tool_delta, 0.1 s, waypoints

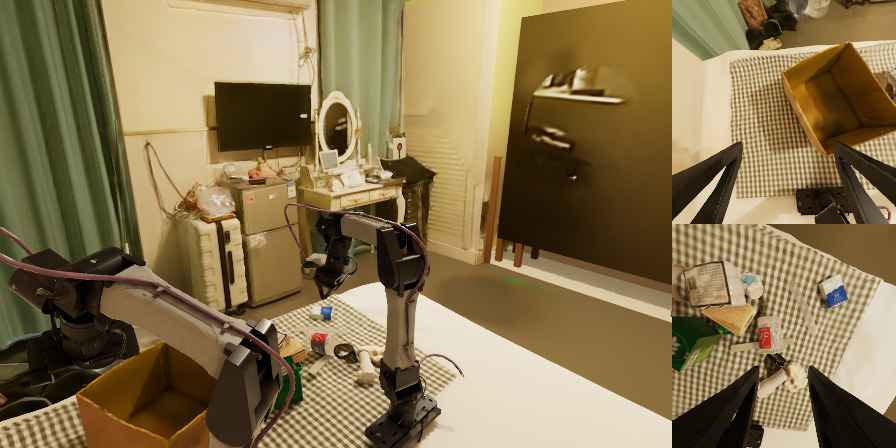R -21 564 1055, -19 96 21, 53 -8 85, 48. L -412 436 560, -39 82 41, 79 7 61, 90. Camera 772, 0 32 95, 100 0 0

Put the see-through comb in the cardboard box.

R511521558501494489499 L497485472497511515500
